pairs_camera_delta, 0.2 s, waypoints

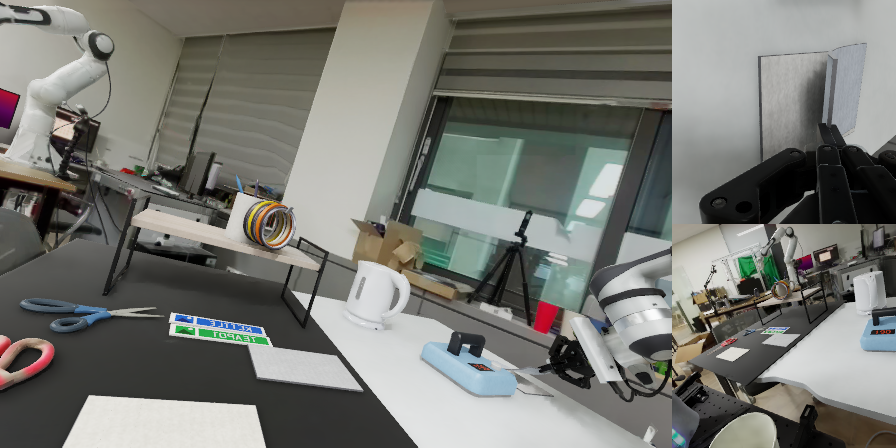R 538 374 854, -51 56 65, -5 -77 63, 3. Camera 264, 30 -95 0

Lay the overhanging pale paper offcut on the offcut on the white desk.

position x=+4 y=+21 z=-2 rotation rx=+0.0 ry=+1.1 rz=-0.9 grip=-2
